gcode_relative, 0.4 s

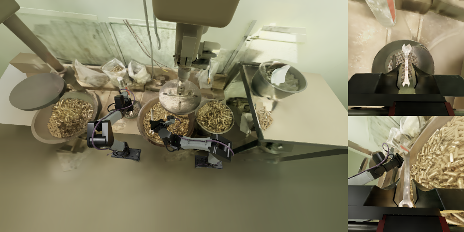R 199 122 206, 84 52 -15, 22 -59 -78, 33. L 376 366 77, 77 5 -64, 16 -98 12, 28. Camera -119 -14 939, 46 0 -89, 9 -99 5

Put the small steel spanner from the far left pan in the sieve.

T1 G91 G1 X3.5 Y12.3 Z-0.3 A0.7 B-1.0 C0.0 S0.0
T2 G91 G1 X-0.5 Y0.0 Z-5.3 A-0.1 B-0.2 C0.0 S0.0
